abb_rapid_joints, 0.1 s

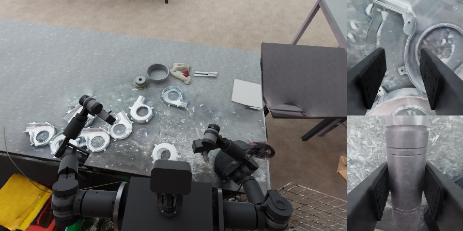R joints 152 -94 33 84 54 -118 -127, 366 -180 56, 0 0 -100, 31 -95 0, 29. L joints -133 -66 122 -86 -43 98 2, 527 421 68, 20 -13 -97, -51 -86 1, 33. Camera -99 -6 1216, 52 2 -86, 7 -100 2
T_ROB_R: MoveAbsJ [152.0,-94.5,33.3,84.2,54.0,-117.7,-126.9], vmax, fine, tool0;
T_ROB_R: g_MoveTo 29.4;
T_ROB_L: MoveAbsJ [-133.4,-65.7,121.9,-85.6,-42.6,97.8,1.8], vmax, fine, tool0;
T_ROB_L: g_MoveTo 33.1;

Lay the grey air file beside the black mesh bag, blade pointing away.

T_ROB_R: MoveAbsJ [151.0,-94.8,31.2,88.6,55.6,-118.4,-115.3], vmax, fine, tool0;
T_ROB_R: g_MoveTo 0.0;
T_ROB_L: g_MoveTo 33.3;
